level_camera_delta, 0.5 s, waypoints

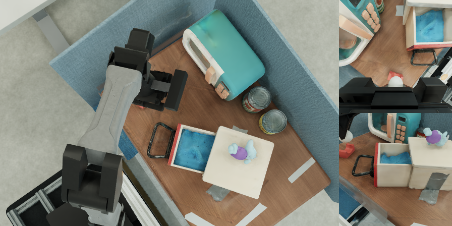R -71 944 189, 29 95 -10, -29 -1 -96, 41. Camera 1029, 0 99 14, 100 0 0

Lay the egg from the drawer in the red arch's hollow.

R499522504501498499495
